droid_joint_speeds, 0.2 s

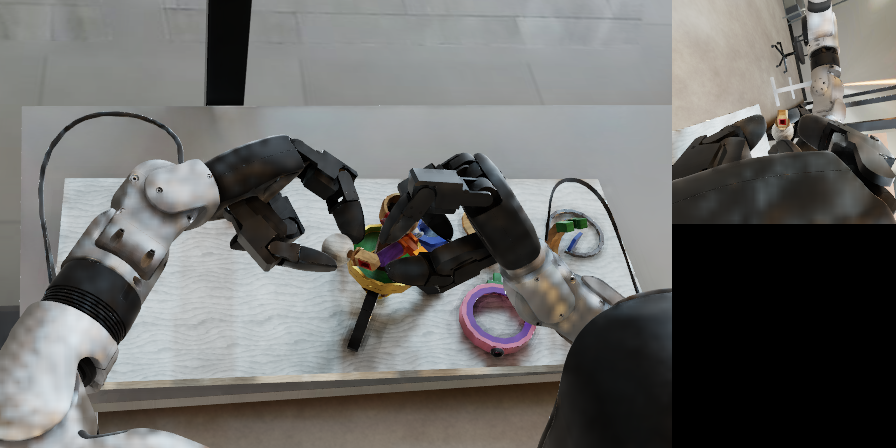R joints -41 -28 47 18 -3 -44 -25, 260 51 243, -32 91 -26, 21 34 92, 28, tips -21 80 124, -18 115 115, -53 60 56. L joints -48 67 -49 5 -54 0 -35, 272 87 225, -58 -73 -36, 76 -65 9, 24, tips 2 66 127, 2 98 130, 42 40 58. Camera -135 202 780, 61 -16 -78, -8 -99 14

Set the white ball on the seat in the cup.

[0.02, 0.08, 0.03, -0.08, -0.04, 0.16, -0.02, 0.66, 0.000, 0.000, 0.000, 0.000, 0.000, 0.000, 0.000, 0.000, 0.000, 0.00, 0.00, 0.00, 0.00, 0.00, 0.00, 0.00, 1.00, 0.000, 0.000, 0.000, 0.000, 0.000, 0.000, 0.000, 0.000, 0.000]
